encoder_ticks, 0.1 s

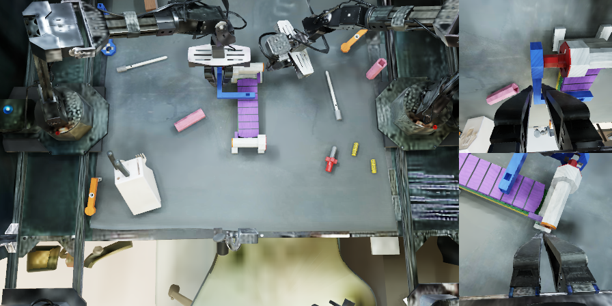R joints -32 5 37 58 34 -102, 124 -78 63, -19 59 -78, 91 40 7, 0. L joints 19 21 2 -15 71 -66, 77 59 72, -26 0 -97, -1 -100 1, 11. Camera -291 28 1039, 18 1 -98, -1 -100 -1
1679,2109,2464,2707,2437,888,0,2260,2287,2074,1878,2851,1295,11

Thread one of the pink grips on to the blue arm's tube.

1679,2109,2464,2707,2437,888,0,2257,2299,2053,1882,2864,1294,0
